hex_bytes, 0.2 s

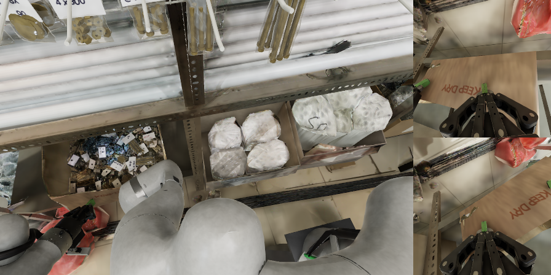R -232 887 204, -32 81 49, -93 -36 -2, 0. L -452 886 149, 12 65 75, -97 23 -4, 0. Camera 1002, 0 90 44, 100 0 0

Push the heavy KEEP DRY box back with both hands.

75E83E8357E77FF805FFE75082F84B7F07E9822FFF
